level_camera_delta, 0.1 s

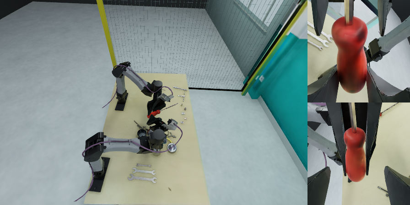R 18 772 506, 11 1 99, 68 73 -8, 67. L -10 800 551, -9 1 -100, -68 -73 6, 32. Camera 1057, 0 77 63, 100 -1 0

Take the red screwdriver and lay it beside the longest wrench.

R500500500500500500501 L500500500500500500468
